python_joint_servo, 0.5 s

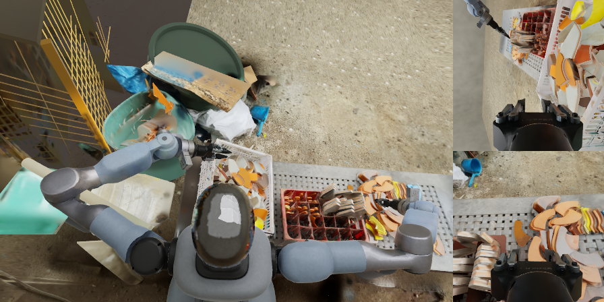R joints 56 6 -133 49 92 -15 -39, 375 -786 187, 50 0 -87, -8 -100 -5, 47. L joints 134 30 -102 -114 -1 -20 25, 458 -6 447, 25 -80 -55, -16 53 -83, 33. Camera -152 0 1447, 53 0 -85, 3 -100 2
right.servo_j([0.972, 0.100, -2.323, 0.854, 1.597, -0.263, -0.678])
right.gripper.move(0.047)
left.servo_j([2.339, 0.523, -1.777, -1.985, -0.021, -0.342, 0.436])
left.gripper.move(0.033)

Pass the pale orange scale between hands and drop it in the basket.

right.servo_j([0.293, 0.349, -2.204, 0.618, 2.107, -0.020, -0.736])
right.gripper.move(0.048)
left.servo_j([2.405, 0.628, -1.762, -1.947, 0.020, -0.267, 0.373])
left.gripper.move(0.032)
